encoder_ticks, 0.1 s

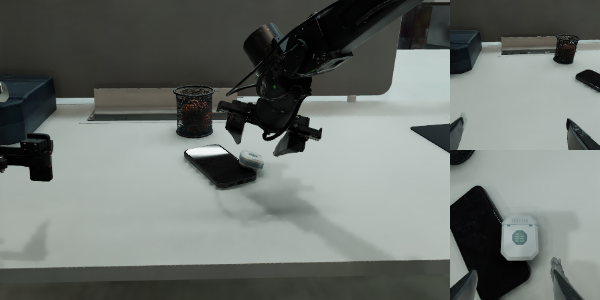R joints 35 105 70 -16 11 40, 407 -57 68, 59 20 -78, -5 -96 -28, 63. L joints -1 1 0 -6 5 0, 245 285 134, 98 -9 -15, -9 -100 1, 87. Camera -333 -13 379, 92 2 -40, 2 -100 0
2452,3244,2848,1864,2174,2501,63,2035,2055,2053,1984,2102,2050,87

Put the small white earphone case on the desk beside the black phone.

2441,3236,2833,1877,2146,2495,64,2035,2055,2053,1984,2102,2050,87
